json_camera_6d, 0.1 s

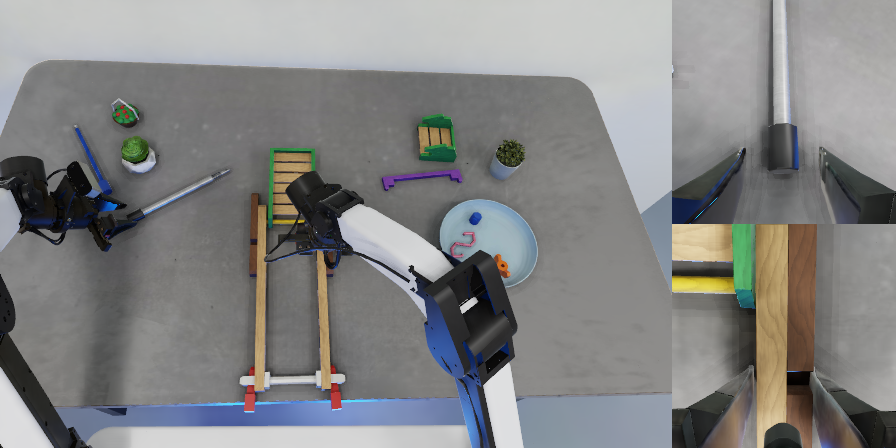R -24 43 918, -9 24 97, 100 -1 9, 32. L -403 -16 902, 50 2 87, 59 73 -35, 45. Camera 842, 8 -48 -88
{"right": {"position": [-0.024, 0.043, 0.918], "rotation": [-0.027, -0.972, 0.234, 0.996, -0.006, 0.090], "gripper": 0.032}, "left": {"position": [-0.403, -0.016, 0.902], "rotation": [0.639, -0.683, -0.354, 0.587, 0.730, -0.350], "gripper": 0.045}}

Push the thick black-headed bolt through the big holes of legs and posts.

{"right": {"position": [-0.024, 0.043, 0.918], "rotation": [-0.027, -0.972, 0.234, 0.996, -0.006, 0.090], "gripper": 0.032}, "left": {"position": [-0.395, -0.014, 0.915], "rotation": [0.632, -0.691, -0.351, 0.592, 0.723, -0.356], "gripper": 0.046}}
